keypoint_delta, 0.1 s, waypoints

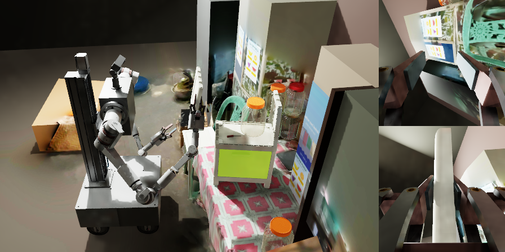R 50 938 1664, 7 -67 74, 98 17 6, 24. L -123 1446 2099, 79 -54 31, 49 84 22, 50. Base. Head -7 35. Camera 1467, 0 56 83, 100 0 0

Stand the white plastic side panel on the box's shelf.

R544499433530507503483498498 L503544473497570533523546549 B500500500 E501500
